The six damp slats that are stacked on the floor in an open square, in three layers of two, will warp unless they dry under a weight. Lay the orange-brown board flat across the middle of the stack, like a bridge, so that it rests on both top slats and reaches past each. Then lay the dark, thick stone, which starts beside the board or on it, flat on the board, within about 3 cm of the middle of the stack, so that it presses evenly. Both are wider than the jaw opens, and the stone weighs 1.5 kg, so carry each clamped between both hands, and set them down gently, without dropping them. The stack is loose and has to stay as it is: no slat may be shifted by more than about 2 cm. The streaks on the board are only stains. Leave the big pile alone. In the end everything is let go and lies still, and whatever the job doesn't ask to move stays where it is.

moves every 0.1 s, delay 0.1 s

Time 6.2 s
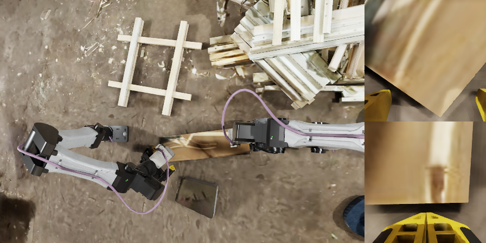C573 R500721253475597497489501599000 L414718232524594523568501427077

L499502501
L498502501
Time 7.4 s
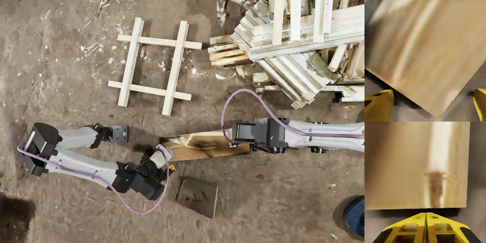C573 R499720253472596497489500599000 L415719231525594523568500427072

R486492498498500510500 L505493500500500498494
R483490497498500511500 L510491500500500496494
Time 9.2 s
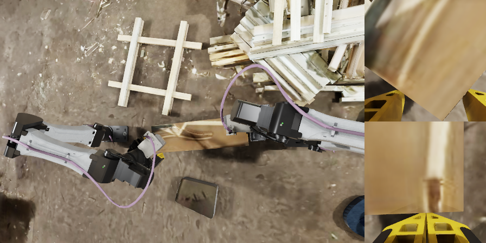C573 R497699263468595497494501600000 L413697245525594524567501426053

R425450546505492536500 L555447550503514464500
R423450548506492536500 L554446551504515463500
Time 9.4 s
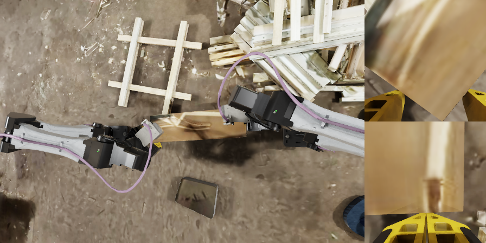C573 R495699270468595498497501600000 L411696255526594523564501424053

R420451549506493535500 L551445552506517463500
R419451549506493534500 L550444553508519463500
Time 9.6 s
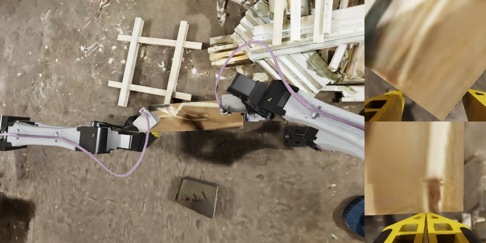C573 R493699277468595499500501600000 L409696264527594522562500422053

R417452548506494534500 L546444555511521464500
R417453547506494534500 L544444556513524465500
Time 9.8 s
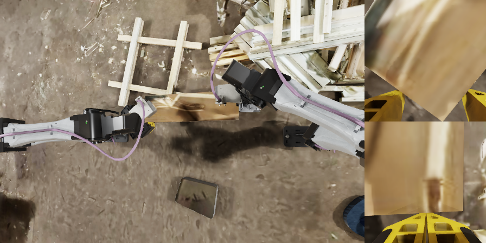C573 R490699284468595500502501600000 L405696273527594521561500420053

R414453545506495533500 L538446556514525466500
R412453544506495533500 L534448556515527468500
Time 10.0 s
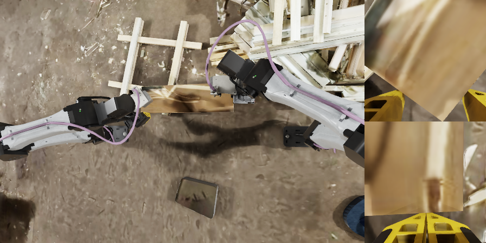C573 R485699292467595502506500600000 L400696284528594520558500418053

R409454542506496532500 L527453555515527470500
R408454541506497532500 L523458555515528472500
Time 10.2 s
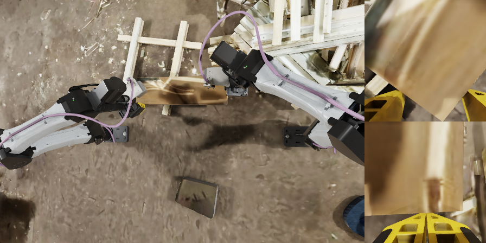C573 R481699297467594502507500600000 L396696290528594519556500417053

R406454538506498531500 L518461552514528474500
R405455537506498530500 L514464551513528476500
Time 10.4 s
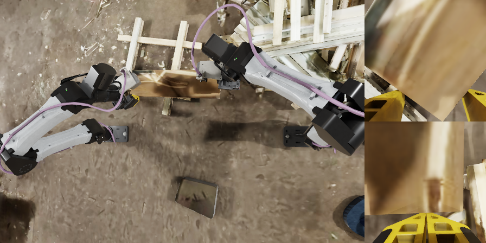C573 R474699303466594503510500599000 L389697299529594518553500415052

R404455533506498529500 L510464547512527476500
R403457528506498528500 L506463543511526476500
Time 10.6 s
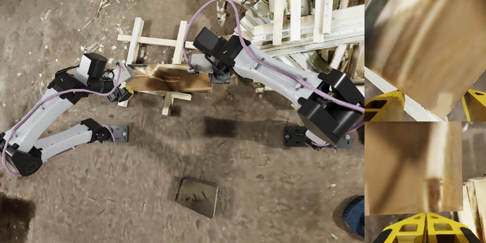C573 R468698308465594504513500599000 L383698304527595516552499415052

R402458523506498527500 L505464538510525475500
R401459520506498526500 L504466534508523475500
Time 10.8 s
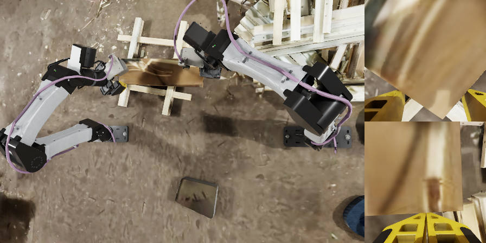C573 R461698312464593505515500599000 L376698310527595514550499413052

R404460518507497527500 L509470531508520475500
R407461517508496528500 L514473528508518474500
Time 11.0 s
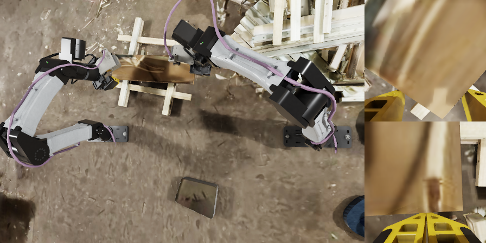C573 R453698315464593506517500598000 L368699316526596512548498412052

R417468513509495529500 L526484520508515473500
R423474511510493530500 L534494514508513473500
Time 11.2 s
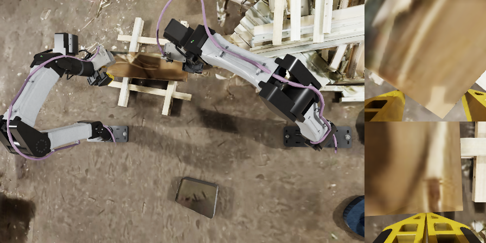C573 R448699317463593507519500598000 L363700319526596512547498412052

R432480507509493529500 L542498509507512473500
R435484506509492528500 L544499506506511473500
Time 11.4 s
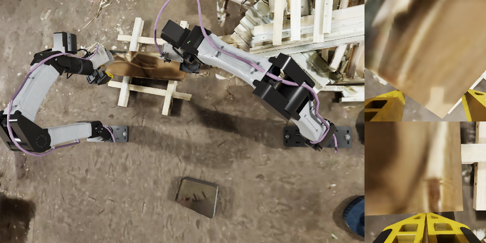C573 R446701318464593507520500598000 L361703321527596512546499411052

R437484504509492528500 L546495505506511473500
R438482505509492528500 L546492504506511473500
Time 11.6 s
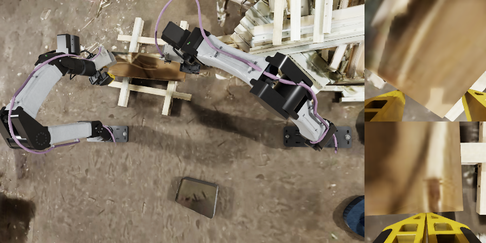C573 R446704318464593507520500598000 L360707321527596512546498411052

R438480505509492528500 L547490504506511473500
R439479505509492528500 L547489503505510473500
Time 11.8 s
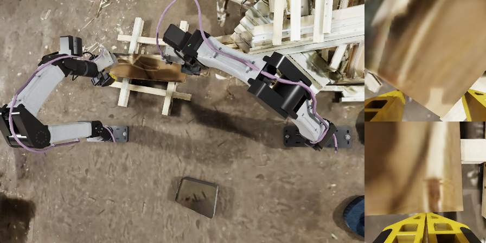C573 R446707318464593507520500598000 L360710321527596512546498411052

R446483504508493525500 L543488501504510475500
R453487504506494521500 L539488498502509477500
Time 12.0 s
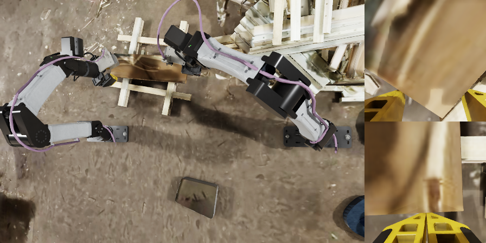C573 R446709318464593507520500598000 L360711321527596512546498411052

R467495503504496514500 L531492499502507482500
R481503503502498507500 L523495499501506486500
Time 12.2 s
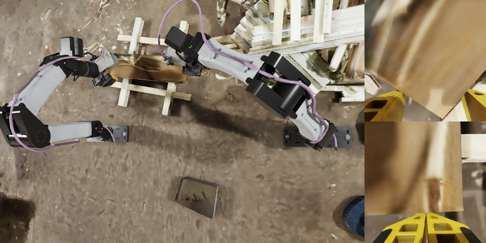C573 R446710318464593507520500598000 L360711321527596512545498411051

R497508501500500500500 L514495499501505491514
R514514500499501494500 L504495500501503496505
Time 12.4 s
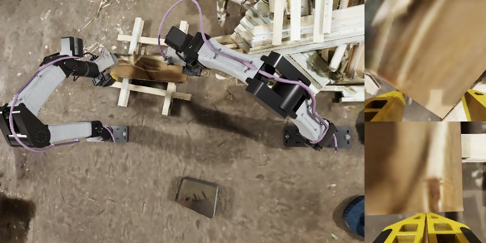C573 R446710318464593507520500598000 L360711321527595512545498411054

R517504500500501496500 L501491499502503496500
R520495500501501498500 L497487498503502497500
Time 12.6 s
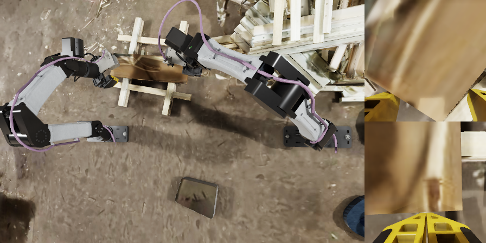C573 R446712318465594507520500598000 L361711320528595511544498410059

R517495499500501498500 L498488498502502497500
R513494499500500499500 L499489500502501497500
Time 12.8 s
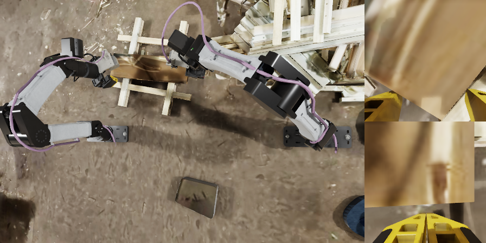C573 R449714316469595506520501598000 L360711319528595511543497410057

R508493502 L502490502503501497500
R507495501 L503490503503501497500
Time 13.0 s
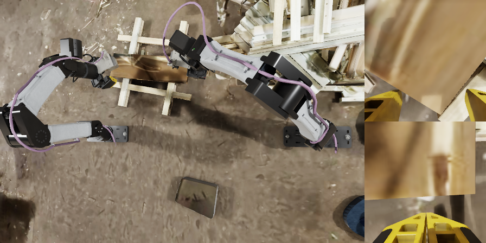C573 R451714316470595505520501598000 L359711319528596510543497410057

R505493502 L503489503503501497500
R505492502 L503489504503501497500
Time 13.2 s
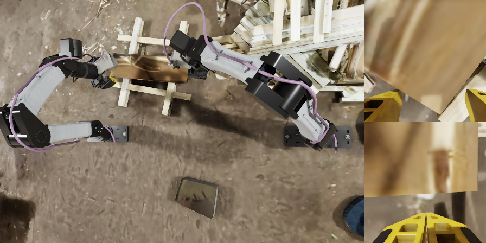C573 R451714316470595505520501598000 L359711319528596510543497410057

R504492502 L503489504503501497500
R504492502 L503489504503501497500
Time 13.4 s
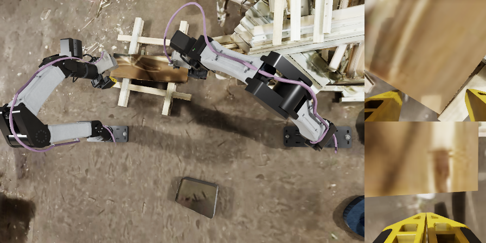C573 R451714316470595505520501598000 L359711319528596510543497410057

R503491502 L503489504503500497500
R502493501 L503490505503500497500
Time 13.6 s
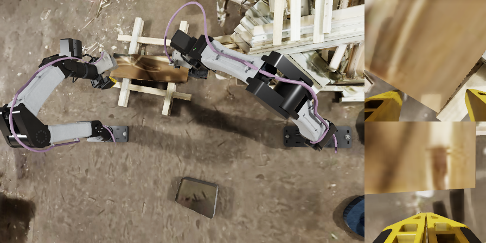C573 R452713316469595506520500598000 L359711318528595510542497409057

R501496500 L503492505503500497500
L502496504
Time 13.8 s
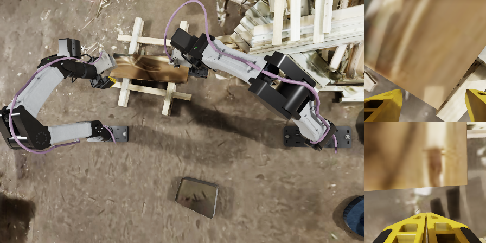C573 R452712316469595507520500598000 L360709319529595511542498409057

R501502499 L501498502
R501502499
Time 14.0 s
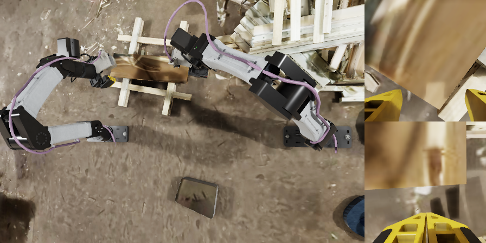C573 R452712316469595506520500598000 L360709319530595512542498409057

hold
hold
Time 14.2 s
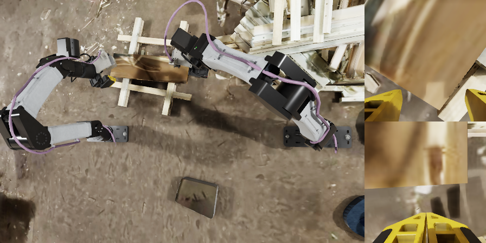C573 R452712316469595506520500598000 L360709320531594512542498409057

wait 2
R502489499498502499490 L500491495497499500500
R504477497497503497500 L500482490494497500500
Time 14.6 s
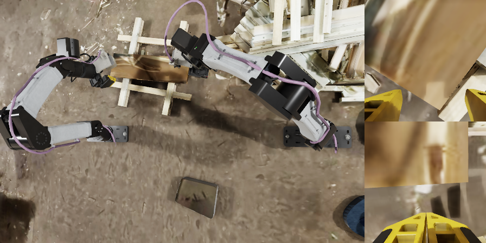C573 R452712316470595506520500598000 L360708320531594512542498409057

R499457492499505500514 L511467490496496499500
R491440488502507505506 L521457490498496499500
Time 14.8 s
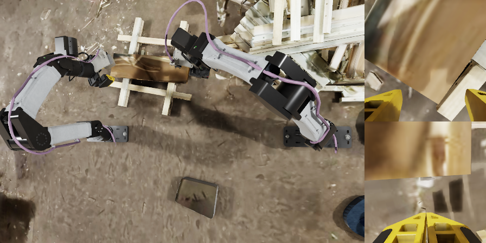C573 R453709315472596504521502598003 L360703320531594512543497410057

R492452468504512509505 L543470481500496496504
R493469450505515510500 L561488471501496495500
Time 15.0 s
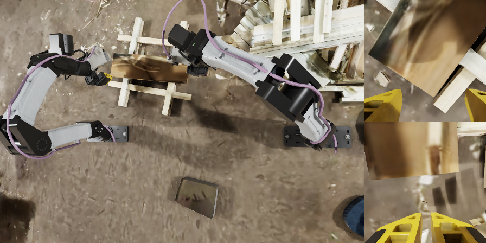C573 R453702314469595507524501597006 L364697320532594515543500410057

R499490434503517509508 L568505459500496494506
R500501433502519508506 L566511458500494495500
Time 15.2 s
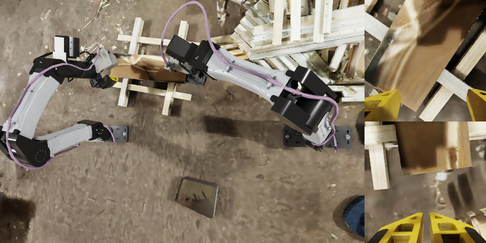C573 R453697303466593510528500596007 L375694314536592515539500408061

R501502437503521509509 L561509460501493494506
R500498439504523510506 L561506462503492493505
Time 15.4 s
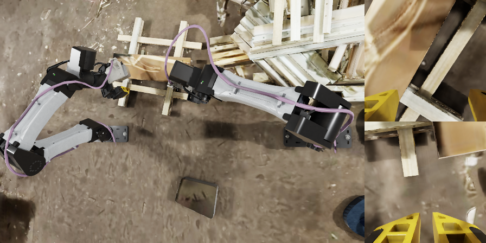C573 R455698289465593511533501594013 L387695304539591513535498406064

R501495437505524511510 L558505458504492492507
R501495436505525511507 L557505456505492491505
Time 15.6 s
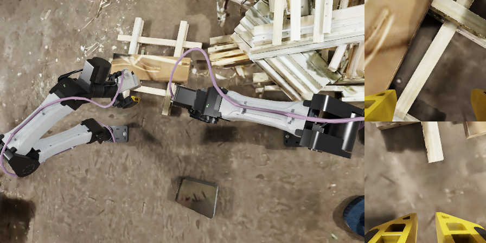C573 R456699277464592514539501592018 L397696295542590512531498405068

R505498435506525511510 L553506452505492491506
R507500435506526510506 L551507450504492491500
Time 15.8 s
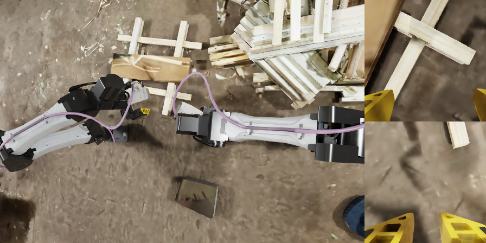C573 R457699263462591519545500589025 L406696285546588512527499404073

R507502435507525509509 L546508446504492490506
R506502435507525508507 L542510444504492491505
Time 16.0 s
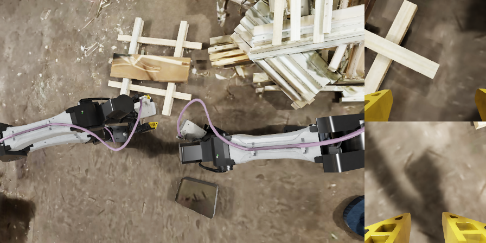C573 R458699250460589523550500586031 L413697273549586510523498403076

R506504436509524507510 L537507439504493489507
R506502436509523508506 L536502437504493487505
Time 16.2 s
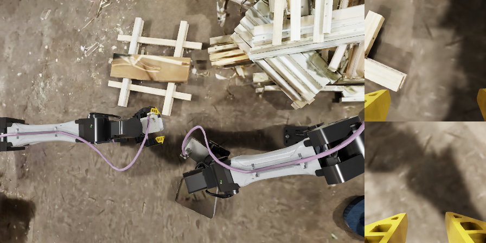C573 R459701233461588529557499582038 L420700257551585509518499402081

R508500438510522509509 L532496433503494485506
R510498441511521508506 L531492431502494483500
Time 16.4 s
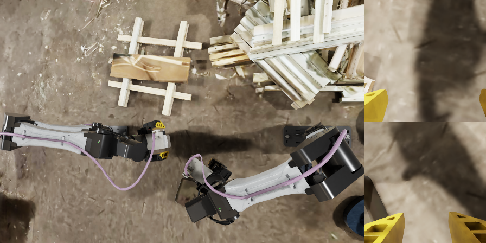C573 R460701219460586533563499578044 L423701245554584508514501401085

R510499443512520508509 L526491428502495483506
R511499445513519507506 L520494427502495484500
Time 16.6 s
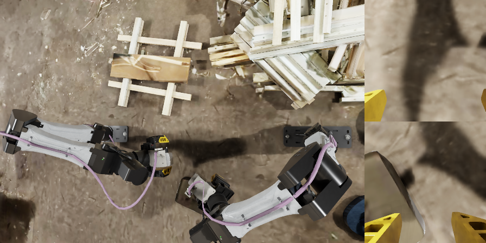C573 R460701210460584536567499575048 L425701234558582507511501401088

R511500450513516506508 L513497430502496486505
R510500455513514506505 L508499434501497487500
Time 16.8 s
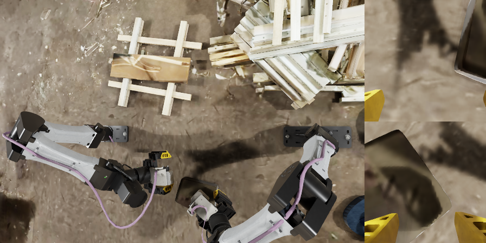C573 R461702194461582542572500569055 L426701217562578505506501400092

R505498466509510506505 L505496451500497490500
R499497474506506506500 L503493463500498492500
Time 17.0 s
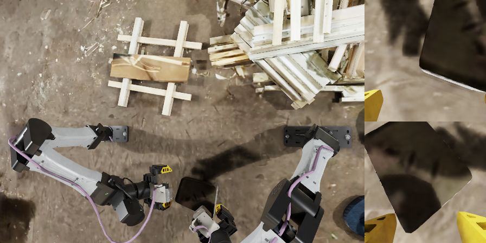C573 R461702187461581544575501566057 L426702208564577503504501400093

R499496492506504504500 L504493483500497493500
R499498502507503503500 L505497497502496494500
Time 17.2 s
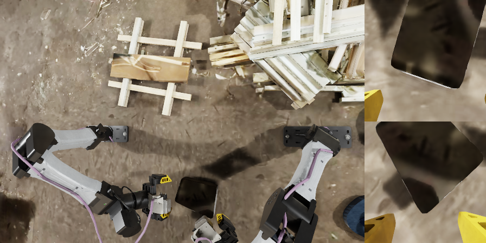C573 R461702181460581543576503565059 L426700201566575500501499400093

R500502509509502501500 L504502505503495496500
R500504508509501501500 L504503505503495496500
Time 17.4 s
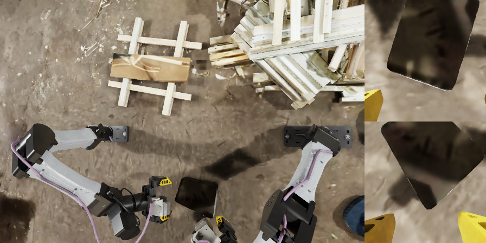C573 R461700180460581544577504563059 L426699201567575500502498400093

R498504506508500501500 L503503505503495496500
R498504506508500502500 L503503505503496496500
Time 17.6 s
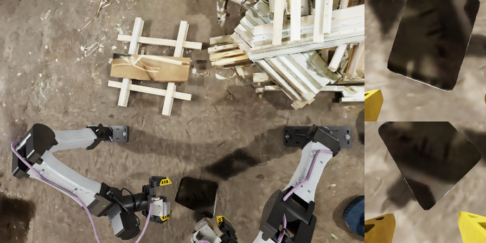C573 R461701181461580545578503563059 L426699201567574500502498400093

R498504505506500502500 L503503504503496497500
R499502504504500501500 L502503502502498498500
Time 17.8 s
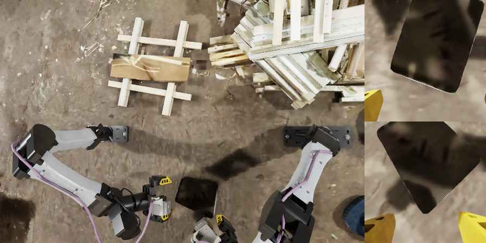C573 R461701182460578548578501563059 L427699201568573503504500400093

R499499502 L501502501
hold
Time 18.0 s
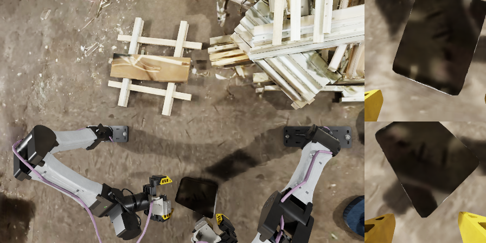C573 R461702182460577550578500563059 L427700202569573505506501400093

hold
hold
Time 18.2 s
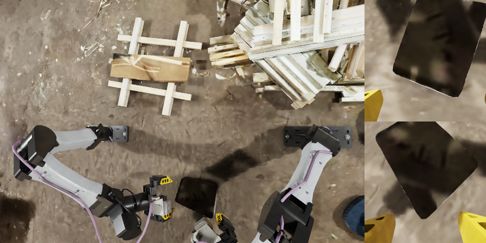C573 R461701183460577550578500563059 L427700202569572505506501400093

hold
L499501500
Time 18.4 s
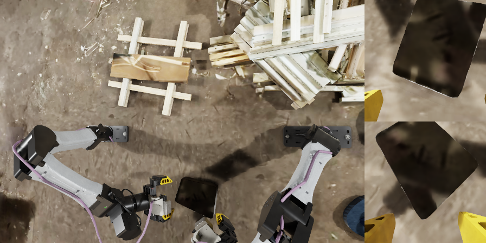C573 R461701183460577550578500563059 L427700202569572505506501400093

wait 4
R497510499498500501500 L500507498499501499500
R493519498497500502500 L501512495498501498500
R494530500 L500522495
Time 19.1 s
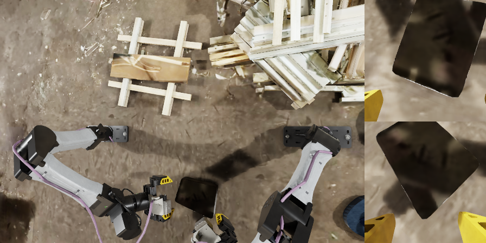C573 R460702182459577550578501563059 L427701202569572505506501400093

R495534501498500501500 L500527495499502499500
R496533501499500500500 L502528498
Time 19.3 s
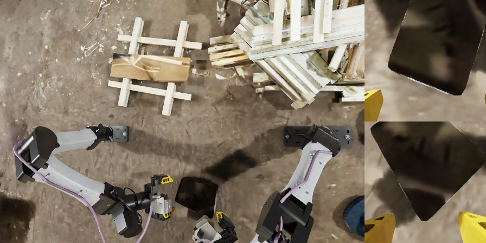C573 R460707183459577550578501563059 L426705202569572504505501400093

R496530500 L504526499499502499500
R498528501500499500500 L507522500499504500500
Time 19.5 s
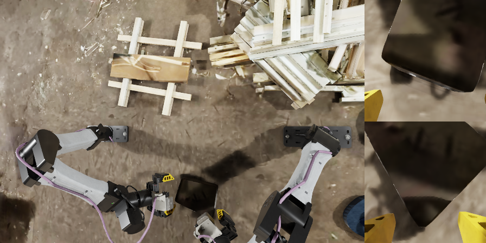C573 R460711183459577550578501562059 L426710203569572505505502400093

R501527503 L508520501499506500500
R501518503501499499500 L511509502498510500500
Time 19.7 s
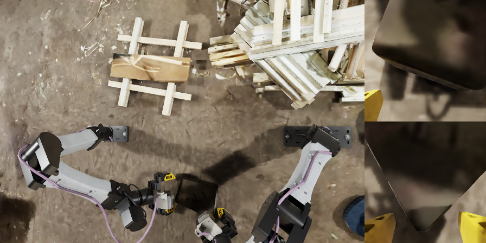C573 R460715183460577550578501562059 L425714203569573504503502400093

R500511503 L513498503497514499500
R500506502 L514491498497520498500
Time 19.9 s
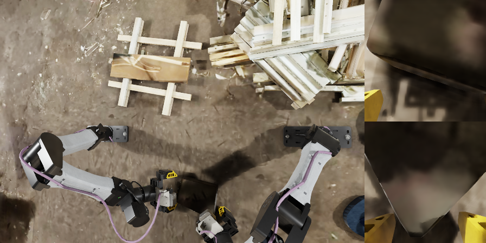C573 R460718184460577550578500562059 L426717205568573502500502400093

R500504502 L514484493496525496500
R500504503501499499492 L515484496497524496500
